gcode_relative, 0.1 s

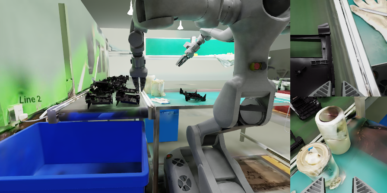R 737 75 286, 38 56 -74, 66 -72 -21, 39. L 294 481 113, 51 -9 -85, -20 -98 -2, 13. Camera -617 553 242, 98 -11 -19, -12 -99 0

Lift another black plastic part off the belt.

T1 G91 G1 X-1.0 Y-1.0 Z0.5 A0.0 B-0.9 C0.4 S39.5
T2 G91 G1 X3.1 Y1.4 Z-7.2 A0.7 B-0.9 C1.2 S41.8
